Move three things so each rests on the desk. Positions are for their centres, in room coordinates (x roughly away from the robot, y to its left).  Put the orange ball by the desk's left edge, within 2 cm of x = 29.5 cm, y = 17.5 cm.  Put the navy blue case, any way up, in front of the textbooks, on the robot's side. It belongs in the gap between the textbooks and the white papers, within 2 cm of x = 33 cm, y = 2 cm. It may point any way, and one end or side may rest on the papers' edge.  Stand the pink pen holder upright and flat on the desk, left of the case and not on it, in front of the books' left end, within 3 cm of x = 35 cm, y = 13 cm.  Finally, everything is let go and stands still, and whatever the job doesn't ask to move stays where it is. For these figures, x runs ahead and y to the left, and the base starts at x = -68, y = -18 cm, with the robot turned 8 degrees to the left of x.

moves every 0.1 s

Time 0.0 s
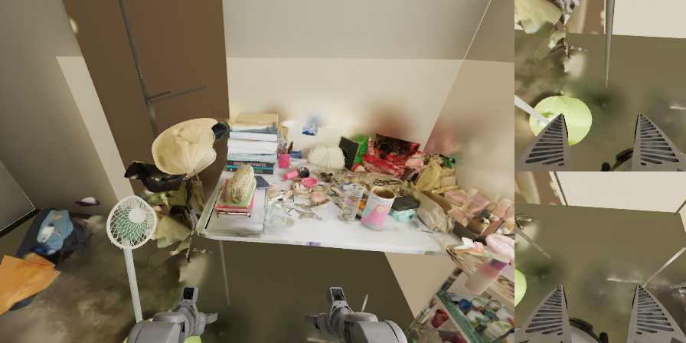C530 R560714350498587550600502501119e552607233 L446712350498586550600503500119e437607231 E500530

R499491501501499500500 L500502494499500500500 E502497
R498481502502498500500 L499503487
R495464500504496500500 L498506473496500500500
R493450500505495500500 L498508463494500499500
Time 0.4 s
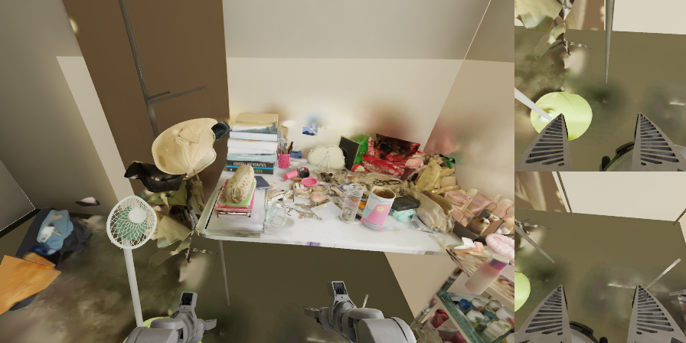C530 R559702352496584554600502504119e554607229 L446713343498588548600503499119e437607227 E500530

R493442500506494500500 L497509456493499499500
R492439501507493500500 L498510453493499499500
R492439501507493500500 L499511451493500499500
R491439501506493501500 L499511450493500499500
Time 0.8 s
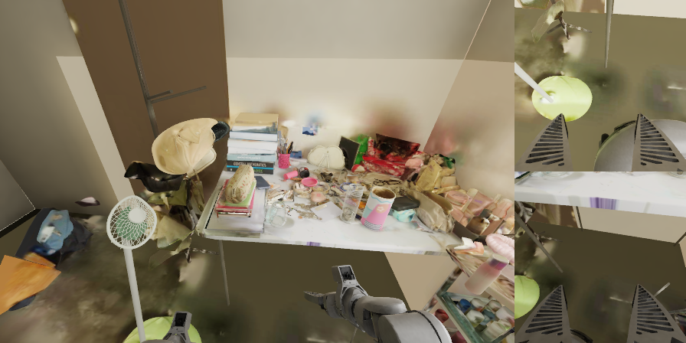C530 R556677354491578562599501514119e559606223 L445717326498592539600502500119e437604219 E500530

R490440503506493501500 L498511450492499499500
R493440505507494500500 L499510451492499499500
R493442507507494500500 L499510452493500499500
R492443509506494500500 L499510451493500499500
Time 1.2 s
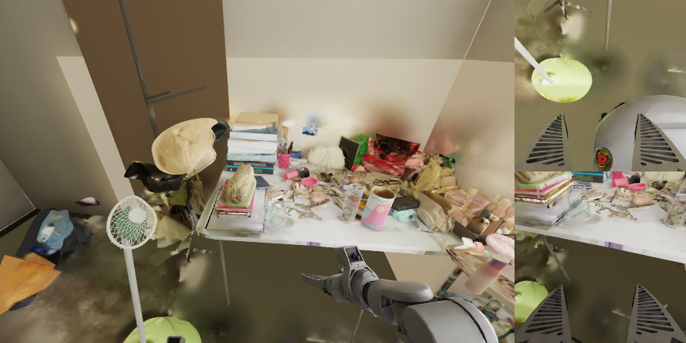C530 R552653356484572567597500523119e565606223 L444721307499595530600501500119e436602211 E500530

R491440516509493501500 L498510450493499499500
R495463512506496501500 L500506470495499499500
R499488505499499499500e545498518 L501503488
R495472509499498500500e575492544 L501504480497500499500
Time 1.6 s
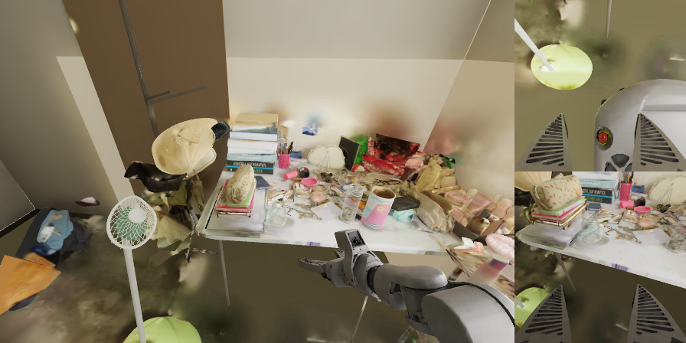C530 R548640360478567571596502528119e572607229 L444723296499597524600501501119e436599206 E500530

R497449521501496498500e584485569 L500507465495500499500
R493428530502494498500e587476588 L499508458494500499500
R492415537503493498500e580469600 L499506468495500499500
R493405543504492498500e572461607 L499504477497499500500
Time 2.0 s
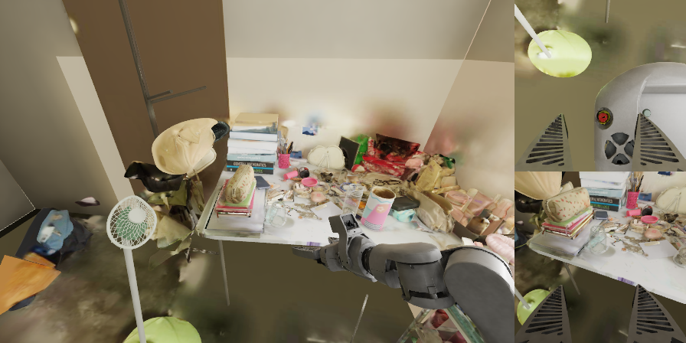C530 R542630366473566570594502534119e587604243 L443726283500598518600500501119e436597201 E500530

R497411541504493498500e565457596 L500502488
R501421536503495498500e557454581 L501500496
R506443526502497497500e540464556
R511467518502500497500e522477530
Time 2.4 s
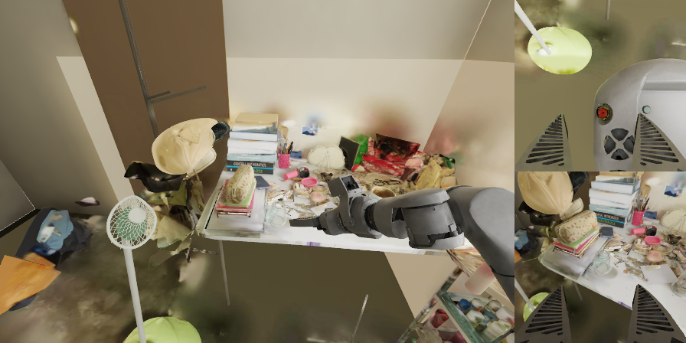C530 R540609374470565570592501539119e601594265 L443726281499598517600500502119e436596200 E500530

R508487510
hold
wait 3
B505498503
B510497505
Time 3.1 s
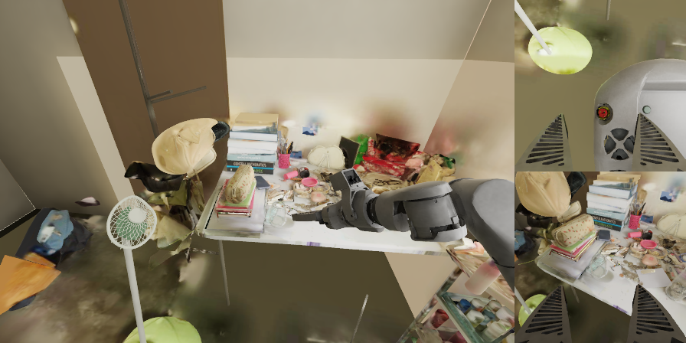C530 R541608376471564571592499539119e603592267 L443726281499598517600500502119e436596200 E500530

B514495506
B518494506
B520493506
B521492506
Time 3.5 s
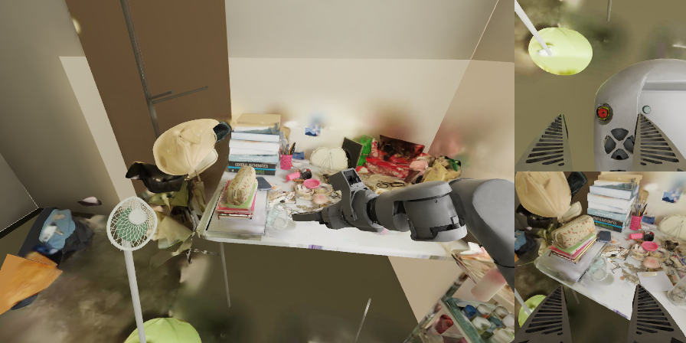C530 R541609373471564571592499539119e602594264 L442727278499598518600500502119e435597197 E500530

B521492507
B521492507
B521492507
B521492507
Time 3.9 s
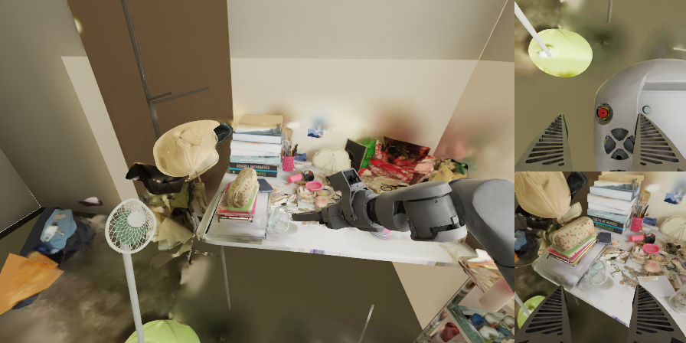C531 R545610372471564571593499538119e606595262 L446729278500598518600500501119e438599197 E500530

B521492507
B521492506
B521492506
B521491506
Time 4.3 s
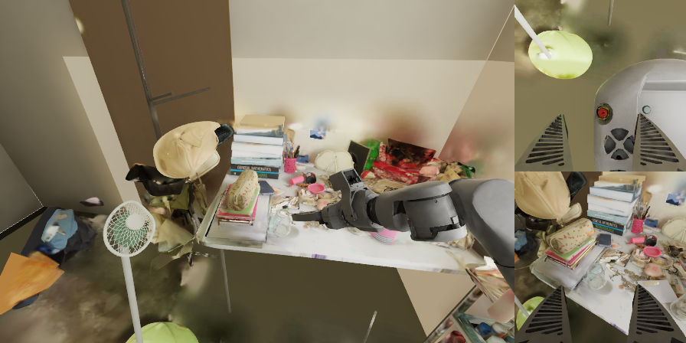C531 R540609372470564571592499539119e601594263 L442727277499598518600500502119e435597196 E500530

B521491507
B521491507
B521492506
B521492506
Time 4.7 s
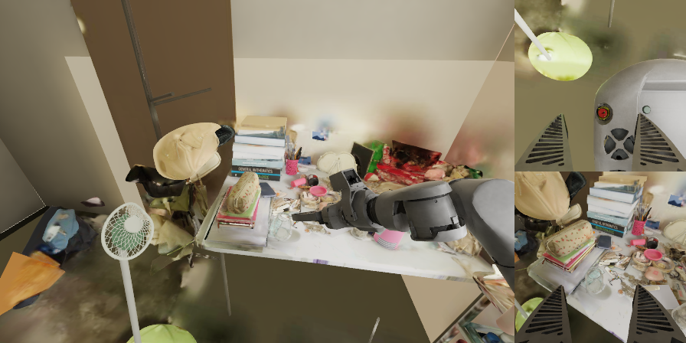C531 R543610372471564571592499539119e604594263 L444728277499598518600500501119e437598196 E500530

B521492506
B521492507
B521492507
B521492507
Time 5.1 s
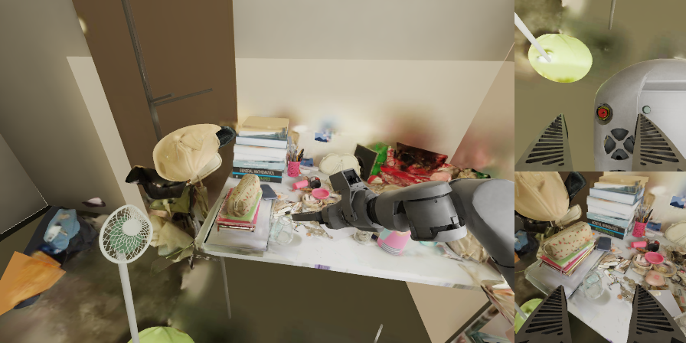C531 R541611374470564571592499539119e603596265 L443729278499598518600500502119e436599197 E500530

B521492507
B521492507
B521492507
B521492506
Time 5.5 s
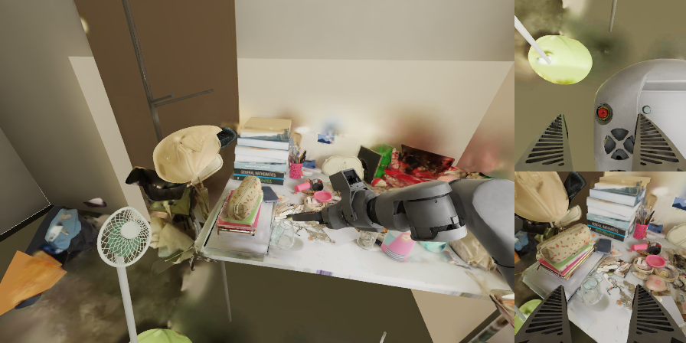C530 R542610376470564570592499539119e604595268 L445729281499598518600500502119e438599200 E500530

B521491506
B521491506
B521491507
B521492507
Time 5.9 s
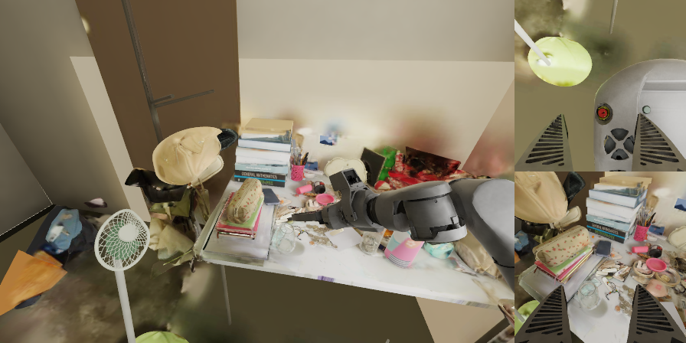C531 R542609377472564571593499538119e602593267 L442727283500598518600500500119e434597202 E500530

B521492507
B521492507
B521492506
B521492506
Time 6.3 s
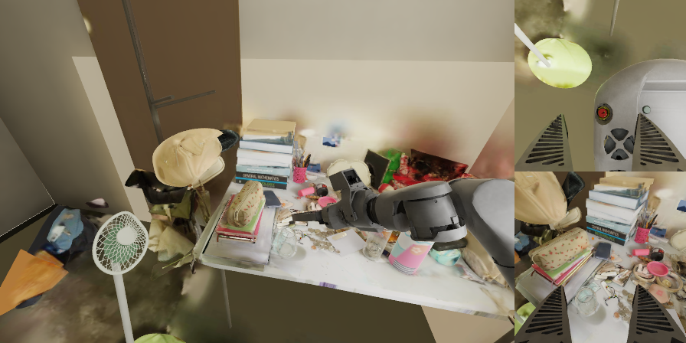C531 R542607372471564571592499539119e603592262 L444725277499598518600500501119e436596196 E500530

B520492506
B520491507
B520491507
B521491507
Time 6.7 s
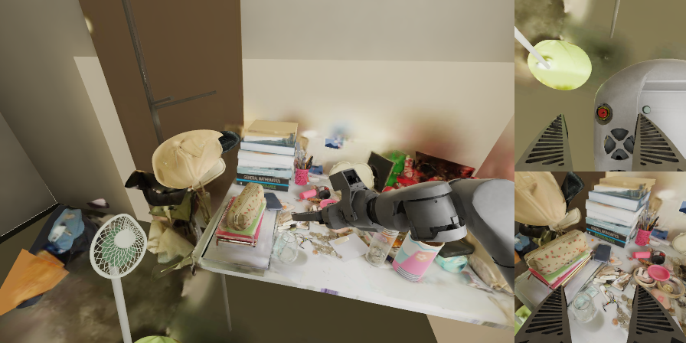C530 R543608371472564571593499537119e603593261 L443726278500598518600500500119e435596197 E500530

B521492507
B521492506
B521492506
B521492507
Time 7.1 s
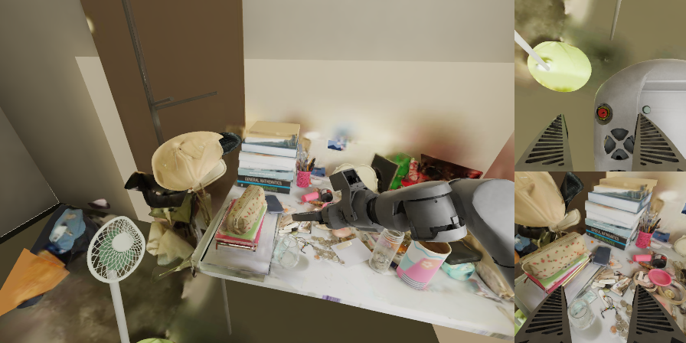C530 R542611380471564571592499539119e603596270 L443730285499598518600500502119e436600203 E500530

B521492507
B521491507
B521491507
B521491506
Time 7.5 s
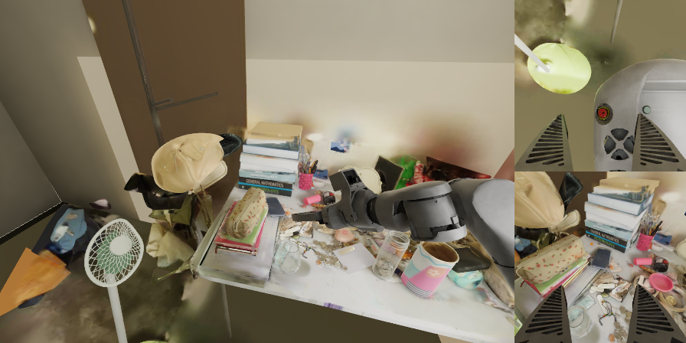C531 R540612376471564571592499539119e601597267 L442731281499598518600500501119e434601200 E500530

B521491506
B521492506
B521492507
B520492507
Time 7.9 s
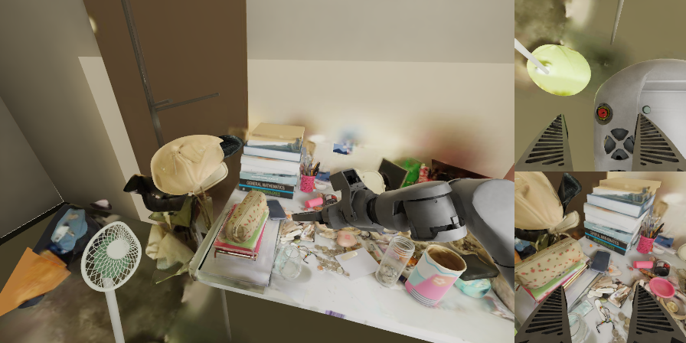C531 R542612375472564571593499538119e602596265 L443730282500598518600500500119e434600200 E500530

B520492507
B520492507
B521491506
B521491506
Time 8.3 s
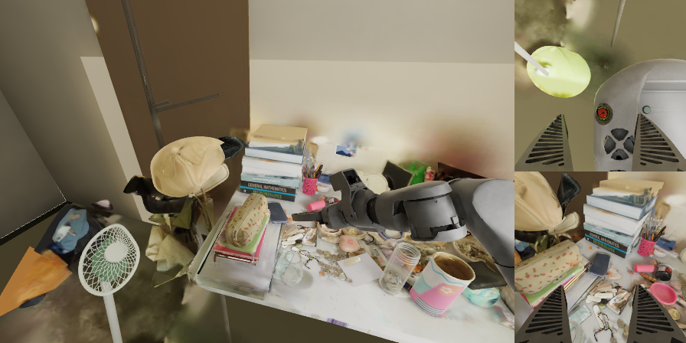C531 R546609373470564571592499539119e607594264 L448728278499598518600500502119e441598196 E500530

B521491506
B521491507
B521492507
B521492507
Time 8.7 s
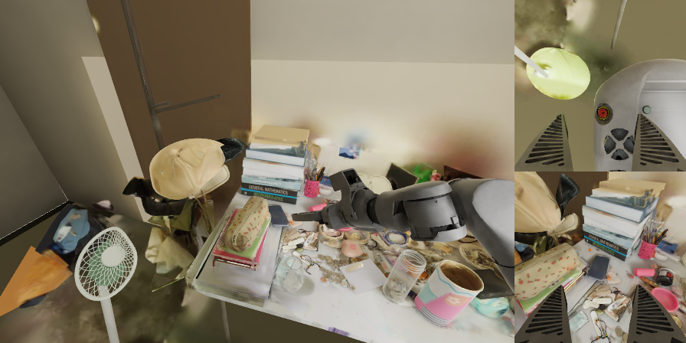C531 R542611372473564572593499536119e600596261 L441729280500598518600500498119e431599199 E500530

B521492507
B520492506
B520491506
B520491506
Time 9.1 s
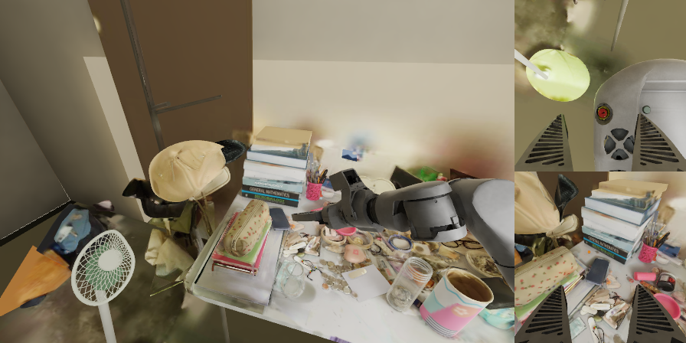C531 R543611373471564571592499538119e604596264 L445730279499598518600500501119e437600197 E500530

B520491507
B521492507
B521492507
B521492506
